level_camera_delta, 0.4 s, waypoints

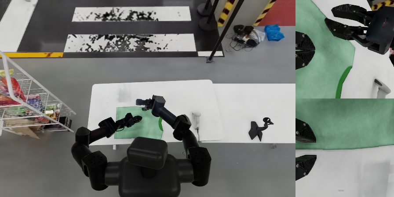R -57 1371 533, -37 91 20, 3 -21 98, 25. L -83 1368 421, 72 57 40, 48 0 -88, 0. Camera 1405, -1 91 41, 100 1 0

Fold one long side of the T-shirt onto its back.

R500512500500500500499 L501512499499501500500
